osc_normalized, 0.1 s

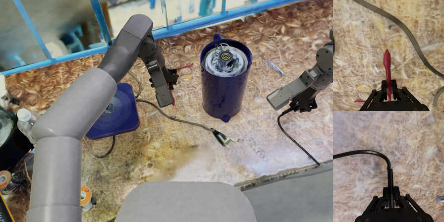R 556 -262 28, 11 13 -99, 82 55 16, 11. L 621 115 23, 13 -18 -98, -29 93 -21, 10. Camera -4 -9 845, 54 13 -83, 9 -99 -9

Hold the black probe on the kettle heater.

[0.000, 0.000, -0.008, 0.000, 0.000, 0.000, 1.00, 0.001, -0.001, -0.011, 0.000, 0.000, 0.000, 1.00]
